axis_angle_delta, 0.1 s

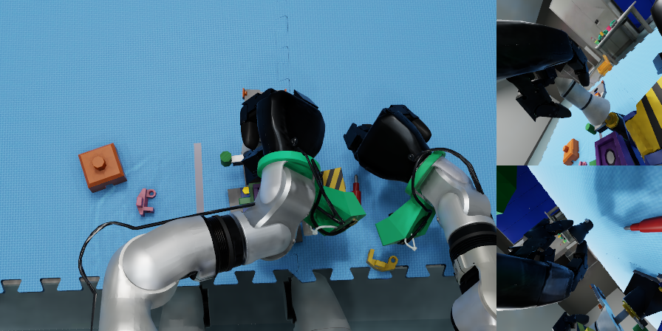R 404 -198 75, 60 -22 -76, 35 94 0, 35, tips -3 61 135, -4 104 133, -43 38 56. L 377 -16 179, 34 52 -78, -81 59 4, 56, tips 8 -53 136, 5 -115 137, -37 -38 67. Camera 79 29 1040, 29 -2 -96, -7 -100 0

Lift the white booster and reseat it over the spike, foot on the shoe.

right position: 0.0 0.0 0.0; rotation: -0.05 -0.92 0.38 0.1; gripper: 0.0; index: 0.0 0.0 0.0; middle: 0.0 0.0 0.0
left position: 0.3 -0.2 0.5; rotation: -0.24 -0.96 -0.12 1.6; gripper: 6.3; thumb: 0.0 0.0 0.0; index: 0.0 0.1 0.0
